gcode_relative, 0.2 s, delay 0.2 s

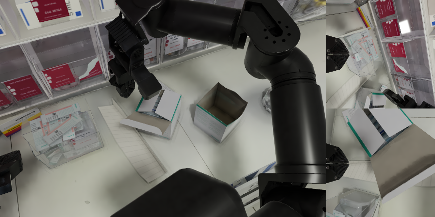R 533 -132 211, 24 2 -97, -9 100 -1, 0. L 381 175 336, 68 -40 -61, -51 -86 0, 0. Camera 41 37 796, 51 -33 -79, -52 -85 1

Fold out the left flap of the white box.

T1 G91 G1 X-4.7 Y-30.2 Z-14.9 A-12.4 B3.2 C8.9 S0.0
